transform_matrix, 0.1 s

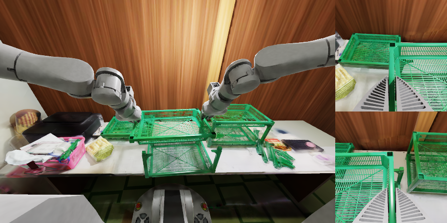R 305 -177 306, 57 4 -82, 8 -100 1, 15. L 277 199 306, 63 5 -78, 8 -100 1, 15. Base. Camera -235 24 659, 87 1 -50, 1 -100 0
right matrix: 0.816 0.083 0.572 0.305 0.071 -0.997 0.042 -0.177 0.573 0.006 -0.819 0.306; gripper: 0.015
left matrix: 0.773 0.079 0.630 0.277 0.065 -0.997 0.046 0.199 0.631 0.005 -0.775 0.306; gripper: 0.015
base: 0.000 0.000 0.000

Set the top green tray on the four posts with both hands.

right matrix: 0.813 0.082 0.577 0.304 0.069 -0.997 0.044 -0.191 0.579 0.004 -0.815 0.304; gripper: 0.000
left matrix: 0.768 0.077 0.636 0.276 0.062 -0.997 0.046 0.186 0.638 0.004 -0.770 0.305; gripper: 0.000
